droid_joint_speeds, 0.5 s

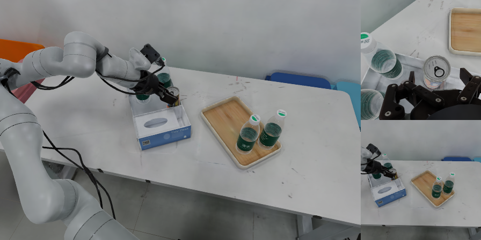R joints 36 22 190 -127 -87 -81 44, 494 166 135, 62 -21 -76, -32 -95 0, 84. Camera 17 -214 767, 50 35 -80, 56 -83 -1

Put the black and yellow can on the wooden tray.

[-0.10, 0.03, -0.04, 0.02, -0.11, 0.08, 0.01, 0.49]
